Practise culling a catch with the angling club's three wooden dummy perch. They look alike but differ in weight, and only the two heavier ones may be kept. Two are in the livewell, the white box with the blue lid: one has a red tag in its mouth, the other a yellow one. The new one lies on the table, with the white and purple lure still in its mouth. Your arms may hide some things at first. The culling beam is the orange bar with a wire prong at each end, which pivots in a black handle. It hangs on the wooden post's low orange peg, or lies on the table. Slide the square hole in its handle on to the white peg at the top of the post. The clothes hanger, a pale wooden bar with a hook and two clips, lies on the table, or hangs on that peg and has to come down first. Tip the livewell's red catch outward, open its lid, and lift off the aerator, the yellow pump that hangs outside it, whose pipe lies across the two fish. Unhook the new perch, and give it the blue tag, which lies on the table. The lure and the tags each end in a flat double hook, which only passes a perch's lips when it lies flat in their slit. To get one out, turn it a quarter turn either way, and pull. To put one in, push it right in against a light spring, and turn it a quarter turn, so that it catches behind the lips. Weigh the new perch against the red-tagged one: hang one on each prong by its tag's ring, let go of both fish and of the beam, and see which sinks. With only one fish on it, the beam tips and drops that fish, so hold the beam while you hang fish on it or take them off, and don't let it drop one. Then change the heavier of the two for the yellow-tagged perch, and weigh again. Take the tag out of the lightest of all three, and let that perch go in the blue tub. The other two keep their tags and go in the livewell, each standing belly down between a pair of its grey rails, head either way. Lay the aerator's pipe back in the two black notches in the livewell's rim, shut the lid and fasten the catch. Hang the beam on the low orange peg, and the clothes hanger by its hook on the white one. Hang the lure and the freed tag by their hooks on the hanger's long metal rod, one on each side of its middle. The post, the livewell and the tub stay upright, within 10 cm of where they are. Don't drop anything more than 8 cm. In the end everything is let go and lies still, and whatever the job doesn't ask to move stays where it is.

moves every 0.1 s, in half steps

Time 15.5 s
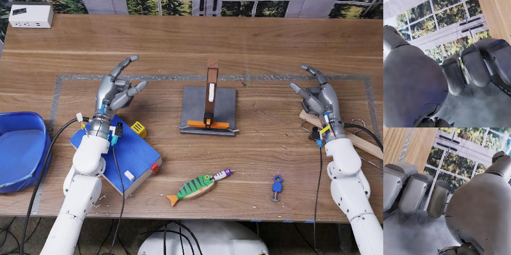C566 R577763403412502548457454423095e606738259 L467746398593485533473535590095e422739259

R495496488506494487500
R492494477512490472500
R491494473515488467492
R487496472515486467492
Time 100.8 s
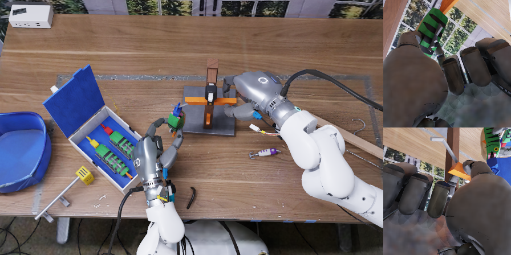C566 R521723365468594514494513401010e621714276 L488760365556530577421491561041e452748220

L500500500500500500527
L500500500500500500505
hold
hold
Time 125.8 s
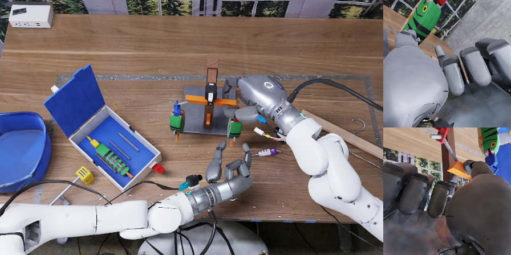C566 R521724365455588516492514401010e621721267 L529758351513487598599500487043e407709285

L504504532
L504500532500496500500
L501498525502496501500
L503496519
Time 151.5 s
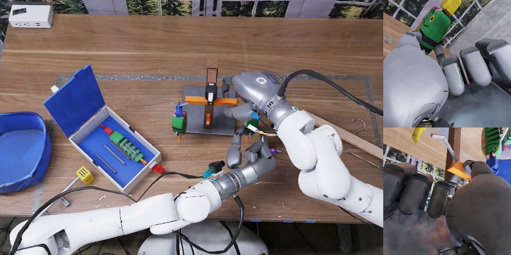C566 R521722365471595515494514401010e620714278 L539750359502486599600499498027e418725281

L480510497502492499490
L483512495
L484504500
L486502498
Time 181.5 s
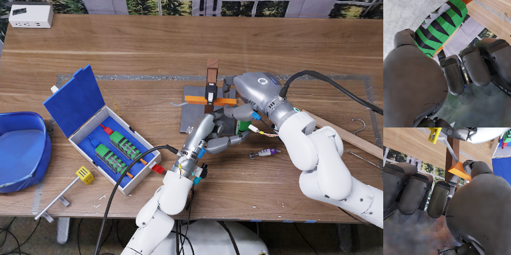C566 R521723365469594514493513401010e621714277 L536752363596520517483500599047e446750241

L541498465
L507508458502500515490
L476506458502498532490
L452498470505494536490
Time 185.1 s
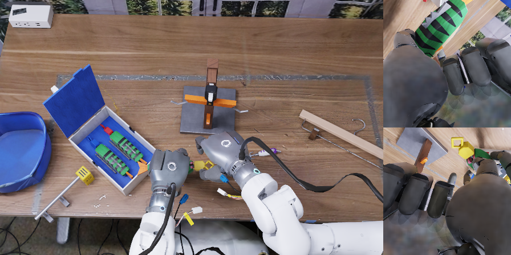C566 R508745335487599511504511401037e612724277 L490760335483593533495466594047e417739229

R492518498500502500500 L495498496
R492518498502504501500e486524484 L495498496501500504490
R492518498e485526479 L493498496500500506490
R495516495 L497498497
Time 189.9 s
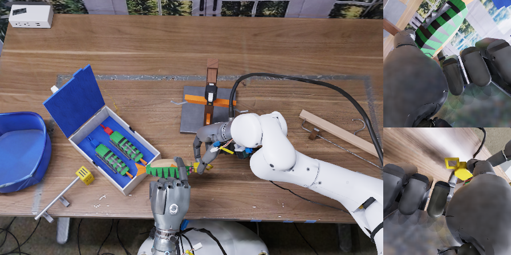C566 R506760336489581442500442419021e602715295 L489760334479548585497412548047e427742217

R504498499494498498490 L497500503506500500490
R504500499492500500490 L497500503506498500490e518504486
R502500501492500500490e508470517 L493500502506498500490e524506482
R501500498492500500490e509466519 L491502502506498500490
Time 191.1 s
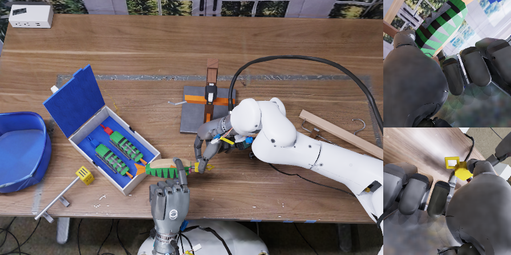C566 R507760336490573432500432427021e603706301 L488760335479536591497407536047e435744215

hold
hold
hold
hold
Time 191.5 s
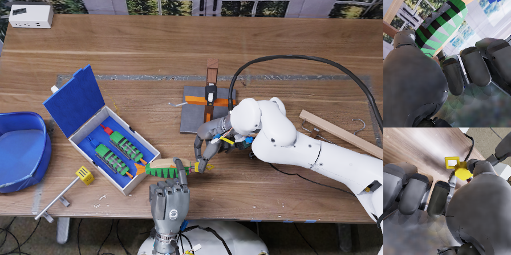C566 R507760336490573432500432427021e604706300 L488760335479536591497407536047e435744215

hold
R513500497510500501490
R528500497522500502490
R549502497518502501490
R558504493508502500490
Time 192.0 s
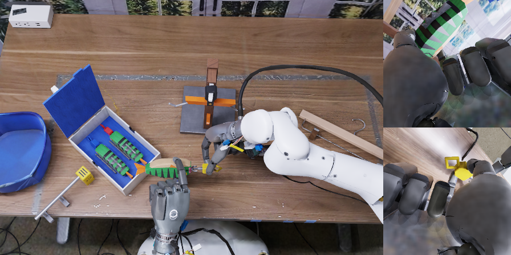C566 R513760335489578439500438421021e611706294 L488760335479535591497406535047e435744215

R558508478508508500490
R555510465512514501490
R552514448512514503490
R532508467508508502490
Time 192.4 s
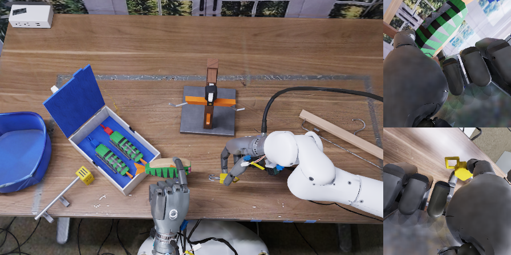C566 R524762327483581444494443418021e622706282 L488760335479535591497406535047e435744215

R532508467510508501490
R544506467516514502490
R552512452516514502490
R538500473525510507490
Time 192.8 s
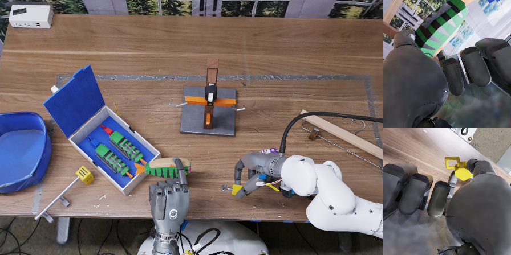C566 R532764321477586455488451414021e631704268 L488760335479535591497406535047e435744215

R528488495534506511490
R523480515537504510490
R521482520537504508490
R531506523535500499490
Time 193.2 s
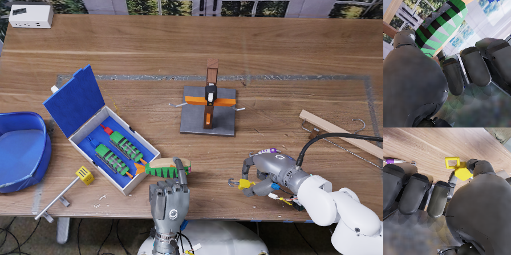C566 R536760324470593479488474404021e638693252 L488760335479535591497406535047e435744215

R547536519532498490490
R553556512521498485490
R551564504511498482490e499524473
R549564503508500479490e497534481
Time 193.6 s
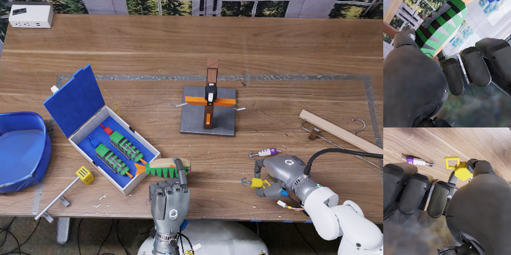C566 R546770327480598491487489401021e639690246 L488760335479535591497407535047e435744215

R526538503505500489490
R526536505505498489490
R536542514511498484490e495534480
R545556510510498480490e493546473
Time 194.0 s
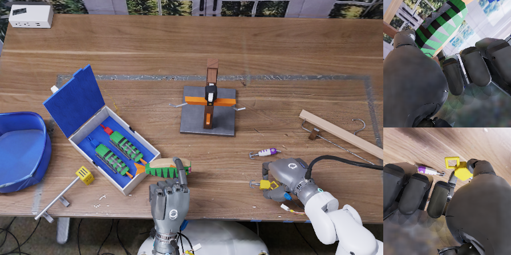C566 R553779329491599496487495401021e638696243 L488760335479535591497407535047e435744215

R526538503505500489490
R518536501504500493490
R517538507506498493490
R515542504504498493490e487542472
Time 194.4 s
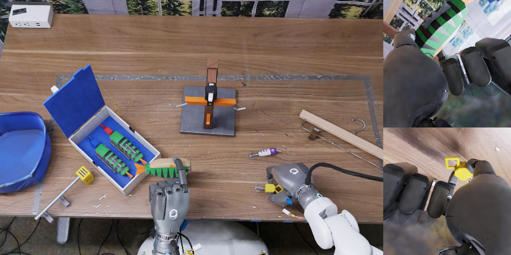C566 R557787329497600498487497401021e637702240 L488760335479535591497407535047e435744215

R513532506505498495490e486542469
R507518504
R507514504
R500512506
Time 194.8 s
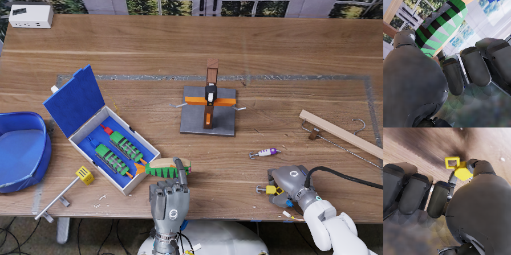C566 R559792329498600498487498401021e635707236 L488760335479535591497407535047e435744215

R499514504e488526484
R498510506e488528482
R501512504
R503512505
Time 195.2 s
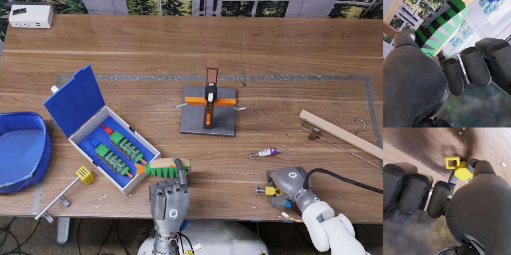C566 R559796329498600498487498401021e633711234 L488760335479535591497407535047e435744215

R501510504
R500502506
R498498508e495510496
R498496508e495508496
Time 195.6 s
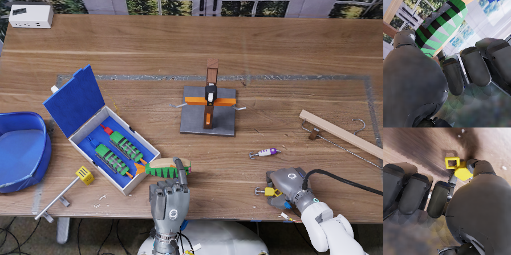C566 R558797329498600498487498401021e632712233 L488760335479535591497407535047e435744215

R500496506
R503496505
R501496504
R501496504
R501496504
R499496504
R499496504
R501494504
R501494504
R499496504
R499496504
R499496504
R499496504502500499520
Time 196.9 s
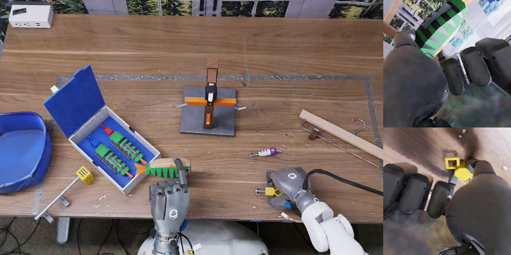C566 R559797329498600499487498401021e632712233 L488760335479535591497407535047e435744215

R499494504502500499520
R499496504502500499516
R499496504
R499496504
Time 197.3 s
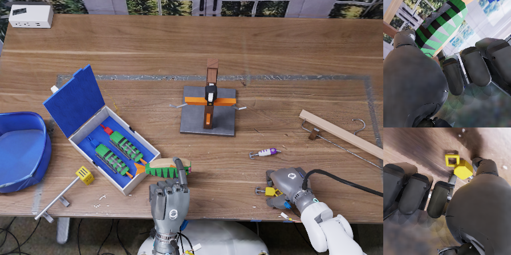C566 R559797329498600499487498401035e632712233 L488760335479535591497407535047e435744215

R499498504
R499498504
R501498504
R501498504
R501468504
R499438504
R496444507504496499500
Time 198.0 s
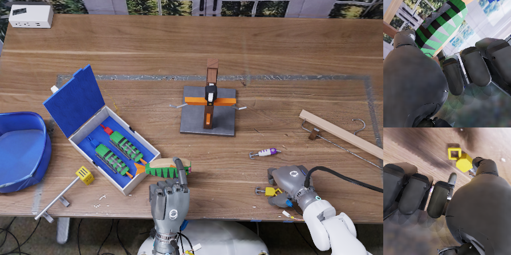C566 R559791329499600498486498401036e634710234 L488760335479535591497407535047e435744215

R485446510510488492500
R478438511515480483500e505490505
R478448513513484489500e499502498 Le510498486
R475454514515482490500 Le511498484
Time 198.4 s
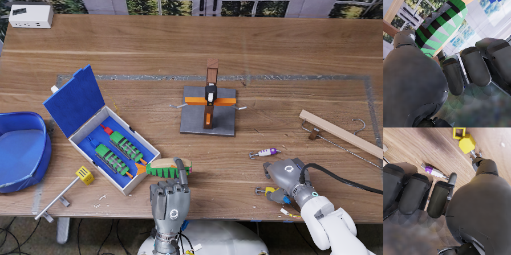C566 R556782330506600505497505400036e634708235 L489760335479536591496407536047e436744214

R474450513519476482500 L496498499
R464436519522470479500 L496496501
R462438519520470479500e496508514 L499496502
R464440517520474479500e494516507 L469490506488496499490
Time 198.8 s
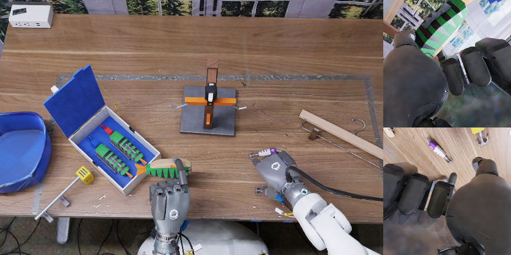C566 R550772332519596519517516403036e635707239 L488761335479538590496408538047e435743212

R468442518521476483500 L439486510476492498490
R475456514516482488500 L442480507482492497490
R478458513516482488505e496510505 L446476508482492497490
R472452513517478484505e494514507 L437480510474490497490
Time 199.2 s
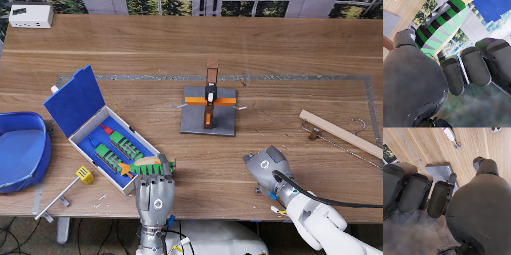C566 R545764334525592532533523408038e634708241 L476759337475554580491416553047e427739209

R477456515516482488500 L444476509482492497490
R479454517516482488500 L445474510482492497490
R474452513517478484500 L437482512474490495490
R477456515516482486500e493516511 L445476510482492497490
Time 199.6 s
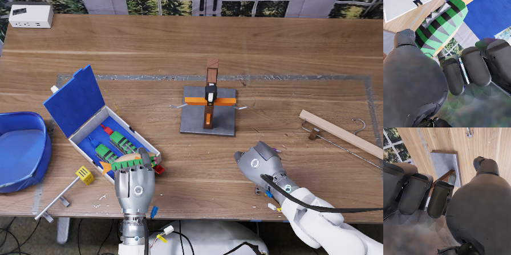C566 R540756336529586543547527416039e634708244 L465756338472567569485426566047e418733208

R477456515516482486500e491518510 L445474510482492497490
R475452516517480484500 L435482511476490498490e462472502
R477454515516482488500 L443474511482492497490
R477456515516482488500 L442474513484494498490
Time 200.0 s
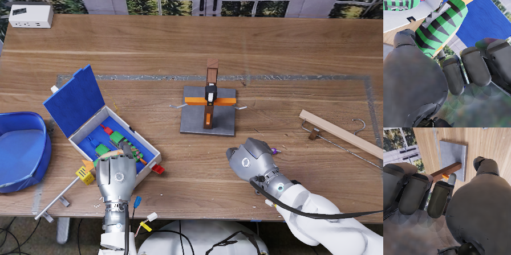C566 R536749338531579554559528425039e633711248 L454754340470578555479438576047e411728209

R476456512516480486500e493506525 L434480513478494498490
R478456513516482488500e492510523 L434474515482494499490
R479456515516482488500 L435472518484494498490
R479454515516482486500 L429480518482496499490
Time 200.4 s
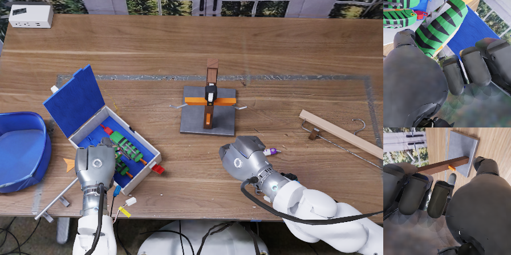C566 R532742340530571564571528435039e632711253 L442753342471587540474452584047e402721213

R475452514516482486500 L422476520482496499490
R474454512516480486505 L419476522484498500490
R474456512516480486505 L419478522485500500490
R476456512516480488500 L415482522487500501490
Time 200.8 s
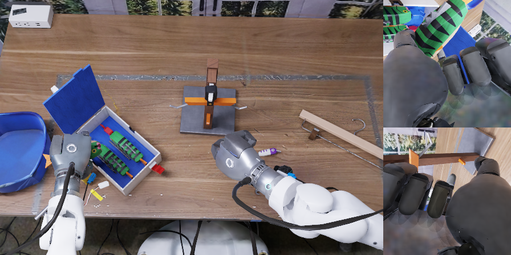C566 R528735341528561574581526448043e630710260 L428752344474592527474466590047e396711214

R485470508510488492500 L441484517493500502490
R487470511510490492500e491502526 L439486517495500503490
R481466509512484487500e486502536 L433496517490504499490
R476456512514482485500 L413494522490504499490
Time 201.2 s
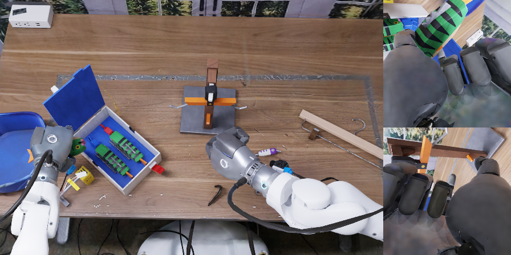C566 R524729342525554580588522458043e629710266 L418751347475595521476473593047e394707213

R487468511510490492500 L438488516
R487470511510488492500 L440490515494500500490
R483468510512484487500 L436498516490504497490
R477458515514482485500 L413492524490504499490
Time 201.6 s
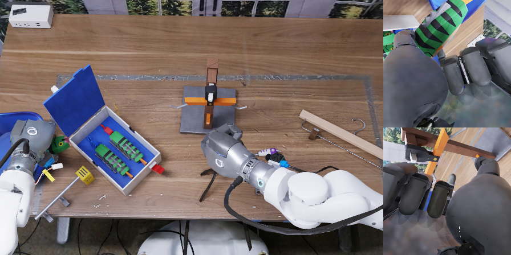C566 R521724344520547586593518468043e627708273 L406752349478596515479480596047e392705215

R485470510510488492500 L439490519
R487470511510488492500 L441490517496502501490
R483468510512484487500 L437496518490506499490
R478458513514482487500 L413492524488504499490
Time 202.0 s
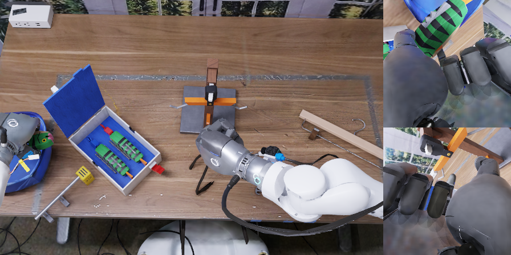C566 R517718345515540590597512479043e624705279 L395752352479597510483487598047e390701220

R487470511510490492500 L439490517
R487472511510490492500 L442496515494500498490
R483470508512484487500 L439502517490504497490
R480462511514482487500 L424500521490502499490
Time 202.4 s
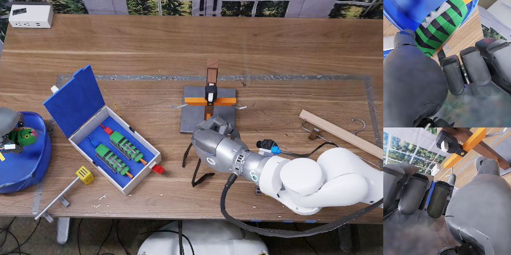C566 R514713346508533594599506489043e622702285 L384752355481598504486493599047e387697227

R487470511510488492500 L444498514494502500490
R492484521507494496500 L469516506e501512519
R495492526505496495500 L484528504e506526510
R497494526504496495500 L491534502
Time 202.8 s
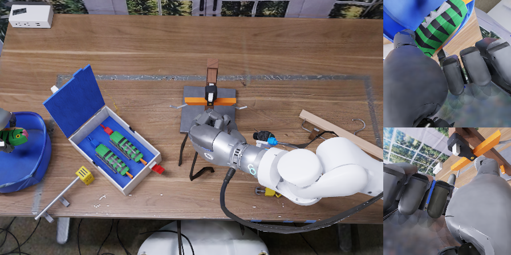C566 R512710350505529596600503494043e620700289 L379756356481598502487495599047e387697231

R496494522503496497500 L493524504
R497494520505496497500 L493518502498500499490
R498496516 L493516502
R498498514 L493510504e506522508
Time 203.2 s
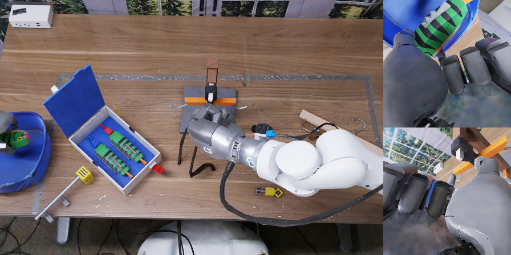C566 R512709353503527596600502496043e619699291 L378760356481598501487496599047e387697232

R498498514503498497500 L493512504e507528506
R498498514 L495512505
R499496512 L495508505
R500498508 L495504503
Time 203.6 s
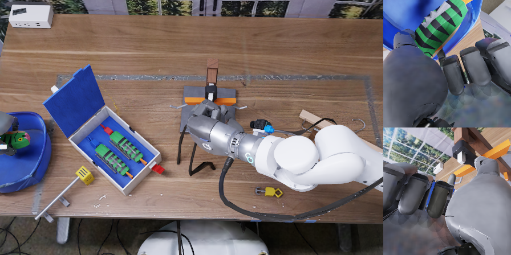C566 R511709355503527596600501497043e618699292 L377762357481598501487496599047e388701233

R501498504 L496500501
L498498501
L497496503
L497496503
L497496503
L497496503
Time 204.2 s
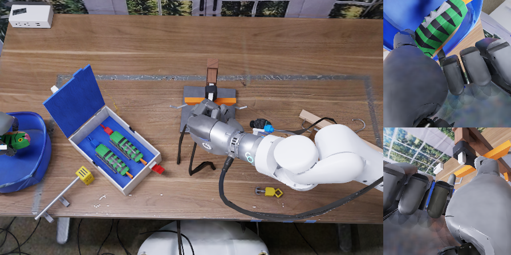C566 R511709355503526596600501497043e618699292 L377763356481598501487496599047e388701233

L498496501
L498498501
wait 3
L494528507
L492556512
L494566509
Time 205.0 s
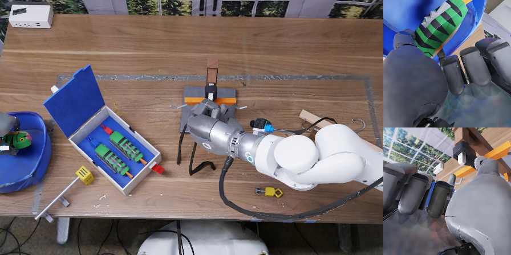C566 R511709355503526596600500497043e618699292 L376769358481598502487495599047e389702235

R502506517502498501500 L497570503e511532513
R503510534 L498572501e514538510
R506514533 L502560499
R500510523 L502548499
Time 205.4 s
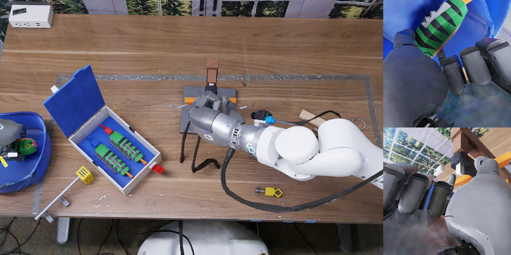C566 R512710361502525597600501498044e618700291 L376781359481598501487496599047e390707238

R498510516 L501542502
R498508514 L502544499
R499508512 L501538498
R496506505 L500520500
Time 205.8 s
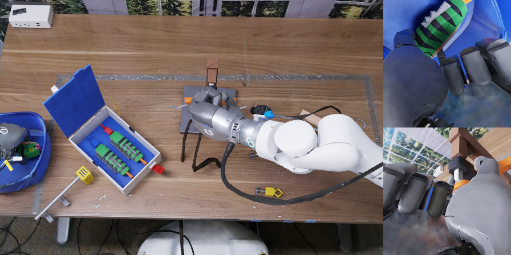C566 R512711364502525597600501498044e617700292 L376788359481598501487496599047e392710239

R498504501 L500516500
R496502499 L502516501
L502520499
R498502499 L502518499
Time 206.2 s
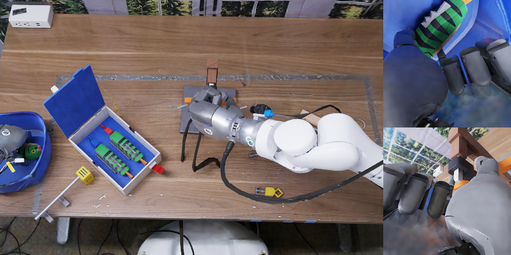C566 R512711364502525597600501498044e617700292 L376791359481598501487496599047e392711240

L500516500
R498502501 L500516500
L502514501
R498502499501500498460 L502508501
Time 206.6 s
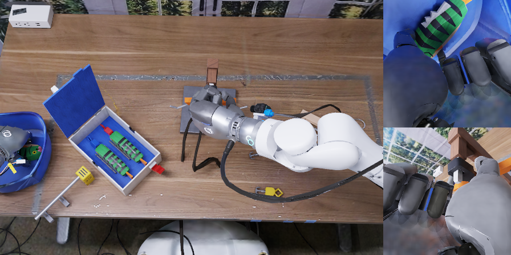C566 R512711365502525597600500498034e617700292 L376793359481598502487496599047e393712241

R497502497501500498460
R497502497500500500478 L501504498
R499500498500498500478 L501504498
R499500498500498500478 L501504498
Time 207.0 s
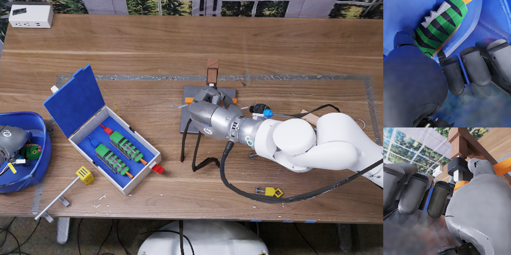C566 R512712365502525597600500498025e617700292 L376793359481598502487496599047e393712241

L501504498
L503502497
L503502497
hold
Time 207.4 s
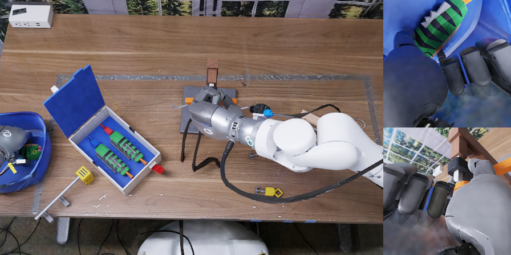C566 R512712364502525597600500498025e617700292 L376793359481598502487496599047e393712241

hold
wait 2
L501502498500500500517
L501502498500500500517
L500502500500500500516
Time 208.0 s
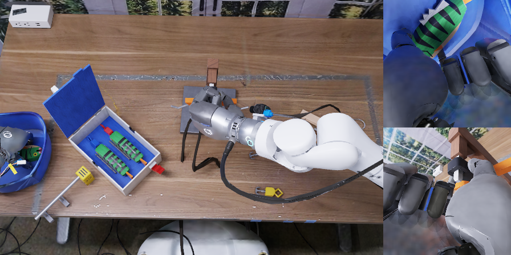C566 R512712364502525597600500498025e617700292 L376794358481598501487496599058e393712241

hold
L499496504
L497496503
L497496503
L497496503
L497496503
L497466503
L499436504
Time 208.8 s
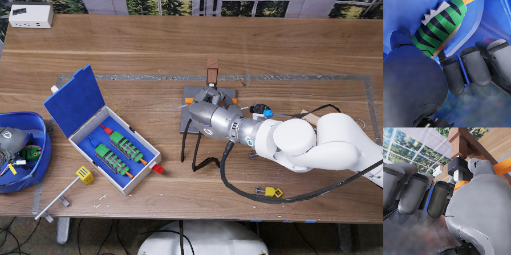C566 R512712364502525597600500498025e617700292 L376792358481598500486497599059e392711240

L498420508
R498500485 L498420508
R496500468 L499422504
R495502464 L499424504
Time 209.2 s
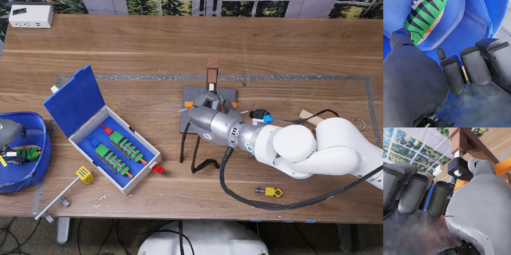C566 R512711361502525597600500498025e618701291 L376777358481598501486497599059e390706237

R495502464 L503422505504498501500
R497504460 L506422502
R496504462 L510424503502498499500
R499532479 L531442494504490493494
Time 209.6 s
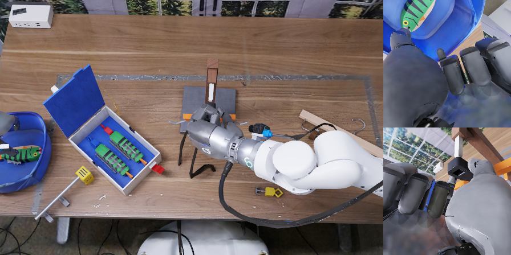C566 R511712354501524597600500498025e619702289 L377764358482598501483496598059e389704233

R500558494500502500490 L552458483503482488494e516536457
R503576497 L566470477504482486500
R499580496 L567468481505480489500
R502582499496502499490 L567472481505480489500
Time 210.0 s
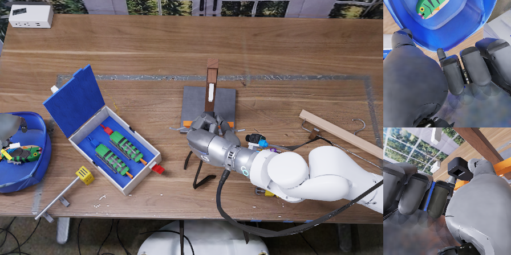C566 R511725354503524597600501497025e620709283 L388759353490600501468496595056e393711225

R501582498 L570478478505482489500
R502582501 L565488476505480489500
R504584501 L562498478503478490500
R504584501496502499490 L565506476503480490500
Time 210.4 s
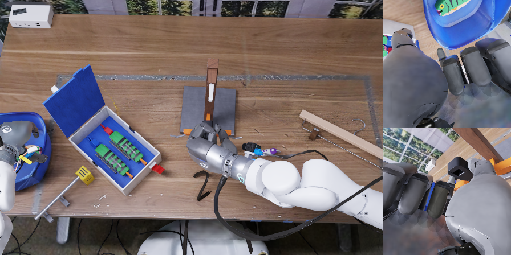C566 R511739355503524597600501497025e620714277 L399757348497600502453497588056e398717220

R502586499 L566516479503480490495
R502584501496504499490 L563526476503478490495
R504584499 L563530476502478492500
R502584499 L562532478502478492500
